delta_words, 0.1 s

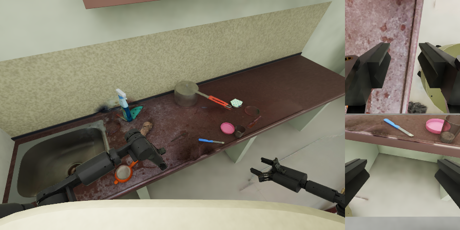R 432 798 379, -51 55 67, 79 -1 61, 78. L -52 804 392, 26 95 17, 54 0 -84, 35. Base. Camera 898, 0 74 67, 100 0 0

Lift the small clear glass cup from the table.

R right 0 tipaway 0 L right 0 tipaway 0 close 1 B509497500
